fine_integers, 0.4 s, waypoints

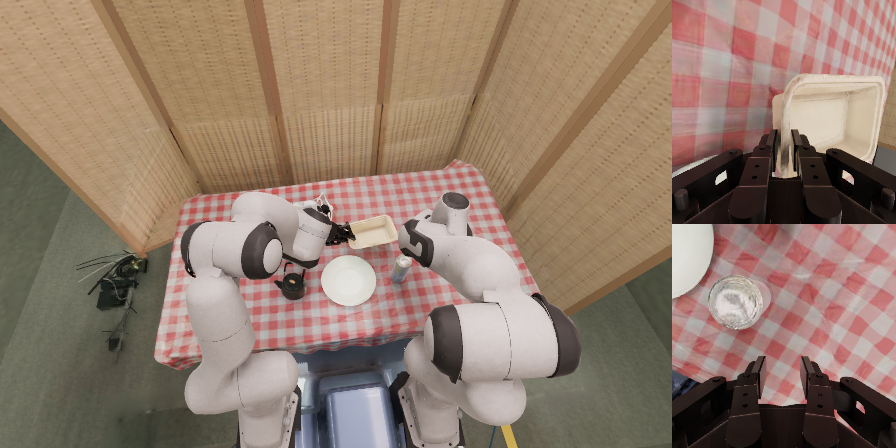R 384 -288 179, 0 0 -100, 57 -82 0, 32. L 529 -35 94, 14 -69 -71, 19 -69 70, 13. Camera -144 36 1212, 55 -2 -83, -4 -100 -1
38443,-28849,17851,-29959,-9385,22,3153,52943,-3492,9385,23487,2961,708,1320

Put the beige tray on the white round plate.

38444,-28838,17850,-29954,-9384,38,3199,39622,4051,9571,24066,3888,1409,1296
